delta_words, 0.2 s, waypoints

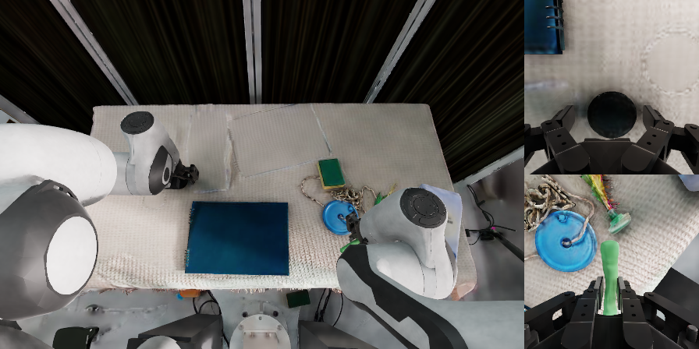R 250 762 120, 0 100 0, 55 0 -84, 16. L -258 858 322, 1 100 -3, -100 1 1, 79. Camera 869, 0 93 37, 100 0 0

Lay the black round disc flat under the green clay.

R right 0 close 16 L left 4 down 2 away 5 tipaway 1 tipleft 1 close 40
